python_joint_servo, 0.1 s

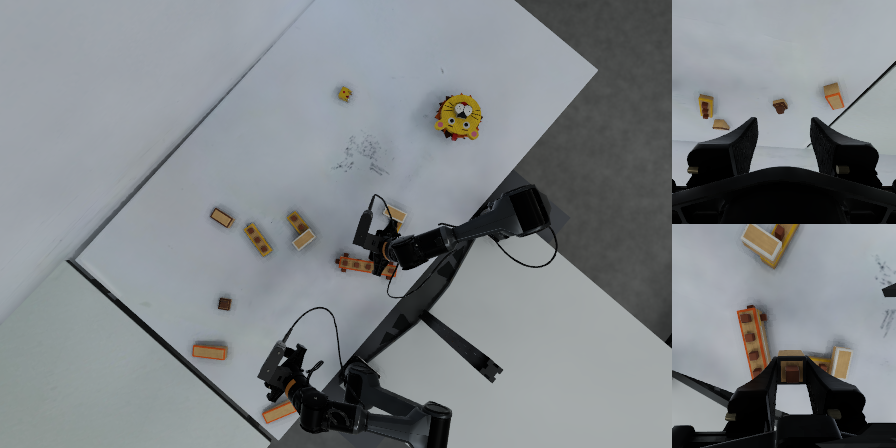R joints 60 94 -68 -13 57 45, 204 -11 99, 19 10 -98, 40 -92 -1, 31. L joints 31 48 -40 -17 53 28, 213 366 168, 56 10 -82, -18 98 -1, 54. Camera 284 52 1340, 3 -3 -100, -75 -66 0
right.servo_j([1.052, 1.643, -1.195, -0.223, 0.993, 0.778])
right.gripper.move(0.031)
left.servo_j([0.537, 0.836, -0.704, -0.304, 0.927, 0.490])
left.gripper.move(0.054)

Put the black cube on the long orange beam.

right.servo_j([1.180, 1.605, -1.167, -0.259, 1.023, 0.856])
right.gripper.move(0.000)
left.gripper.move(0.055)
